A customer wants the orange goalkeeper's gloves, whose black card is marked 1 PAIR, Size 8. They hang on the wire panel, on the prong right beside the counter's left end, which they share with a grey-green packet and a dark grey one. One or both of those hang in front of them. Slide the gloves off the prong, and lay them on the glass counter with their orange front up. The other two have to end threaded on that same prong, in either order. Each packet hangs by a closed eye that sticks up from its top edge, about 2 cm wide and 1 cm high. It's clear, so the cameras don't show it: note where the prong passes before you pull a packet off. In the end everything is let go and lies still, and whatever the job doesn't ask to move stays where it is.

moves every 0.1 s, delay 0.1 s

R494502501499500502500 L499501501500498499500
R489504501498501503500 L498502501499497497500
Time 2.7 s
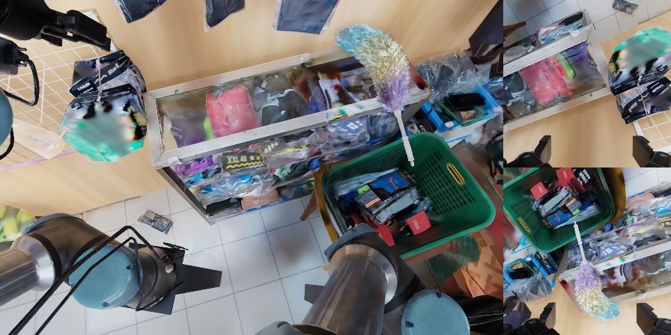C566 R603589325506587549401500512088 L424589350507587549401498516087

R483506502498501505500 L497504502499495496500
R480507503497502505500 L497505502499494495500
R478507503497502506500 L496505502499494494500
R477507503496502506500 L496505502499493494500
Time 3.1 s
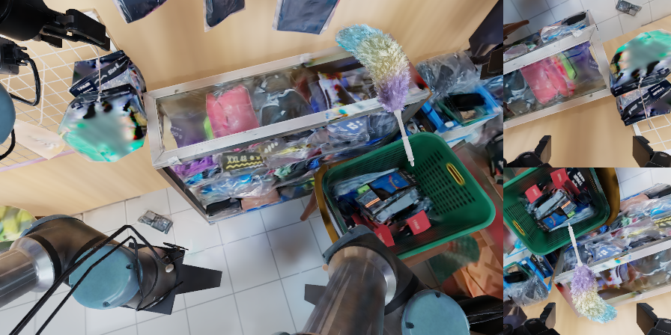C566 R599591326503588547401497513088 L423590351508587549401502512087

R477508503496502506500 L496505502499493494500
R479507503497502506500 L496505502499494494500
R479507502497502506494 L496505502498494494494
R478507502497502506494 L496505503498494494494
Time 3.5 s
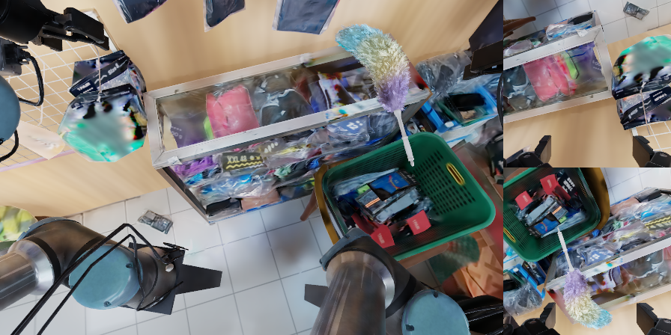C566 R593592326499589545401492514088 L422591351509587548400507507087

R477507502496502505494 L496505503498494494494
R477507502496502505490 L497505503499494494490
R476507502496502505500 L497506503499494494500
R476507502496502505500 L497506503499494494500
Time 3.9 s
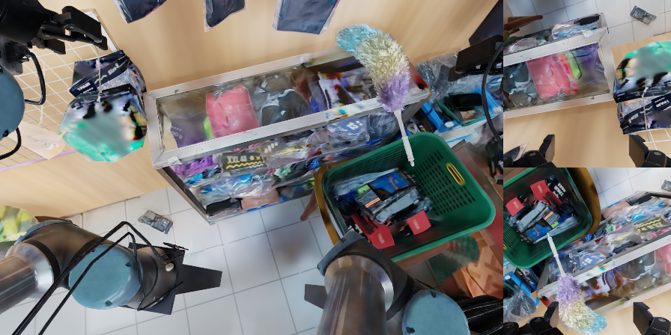C566 R588594327496591542402488516082 L422592352511587548401512502081

R476507502496502506500 L496506503499493494500
R479507501496502505500 L497505502499494494500
R479507501496502505500 L497505502498494494500
R479507501496502505500 L497505502498494494500
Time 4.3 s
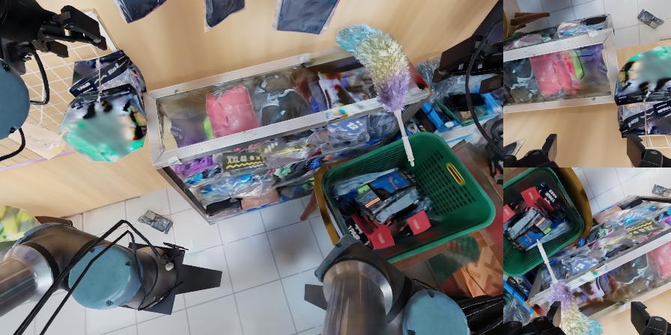C566 R583596327493591540403485518078 L421593352513587548401516497077

R478507502496502505500 L497506503498494494500
R477507502496502505500 L497506503498494494500
R476507502496503505500 L497506503499494493500
R476507502496503504500 L497506503499494493500
